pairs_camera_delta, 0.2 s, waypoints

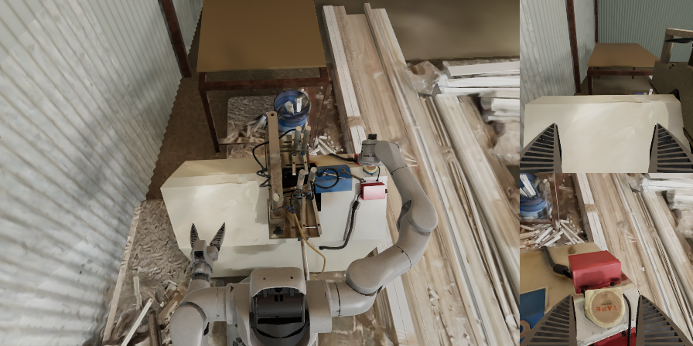R 528 -55 1453, 34 8 94, 94 7 -35, 81. L -211 220 1267, -1 -62 78, 100 -3 -2, 117. Camera 1326, -2 -49 -87

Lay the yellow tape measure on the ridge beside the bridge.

R: position x=+0 y=+4 z=+8 rotation rx=+0.0 ry=+0.5 rz=-0.3 grip=+2
